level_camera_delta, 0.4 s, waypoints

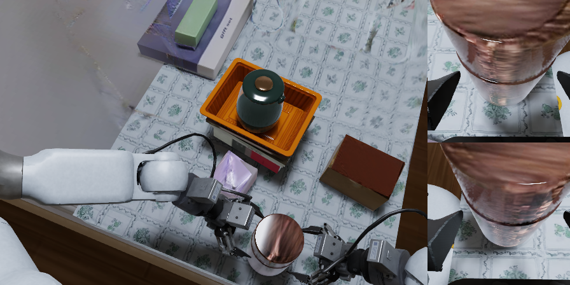R 182 881 162, -70 67 27, 36 0 93, 98. L 101 884 194, 69 67 -27, -37 0 -93, 98. Camera 1010, 0 89 45, 100 0 0

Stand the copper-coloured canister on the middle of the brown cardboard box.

R493509503500500500500 L508507498500500500501
